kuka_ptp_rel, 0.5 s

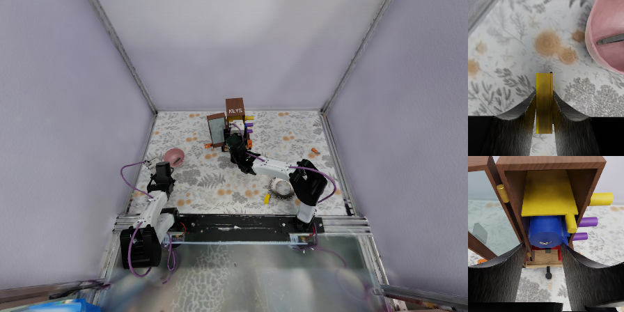R joints 53 104 70 23 49 9, 398 16 220, 99 7 -11, 7 -100 -1, 55. L joints 6 50 18 -17 -25 -25, 215 391 46, 56 50 -66, 65 -76 -1, 21. Camera -173 -1 957, 51 2 -86, 1 -100 -2

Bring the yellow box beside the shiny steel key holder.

R: PTP_REL {A1 0.03, A2 0.27, A3 0.40, A4 0.30, A5 0.27, A6 -0.20}
R: GRIP(0.0)
L: PTP_REL {A1 0.15, A2 -0.15, A3 -0.03, A4 -0.04, A5 0.09, A6 0.12}
L: GRIP(0.3)
